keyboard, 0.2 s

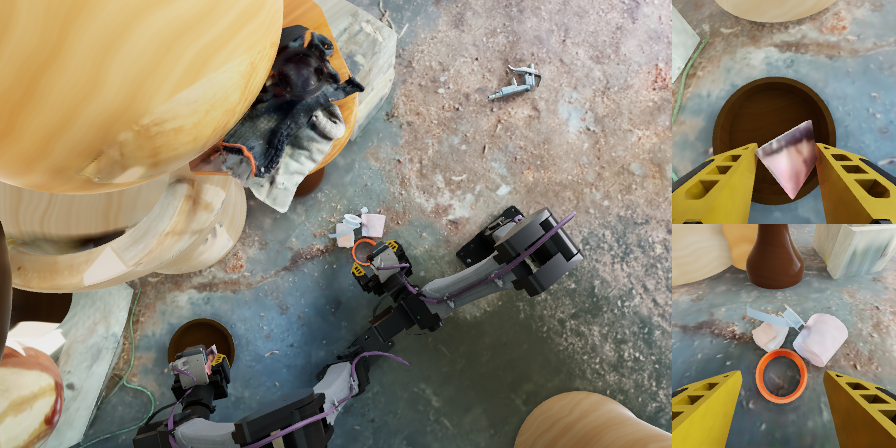R 85 934 62, -48 56 68, 81 0 58, 75. L -301 933 -182, -16 80 57, 98 5 20, 51. Camera 994, 0 99 15, 100 0 0

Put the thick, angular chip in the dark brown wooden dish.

R> f2 L> f2 x14
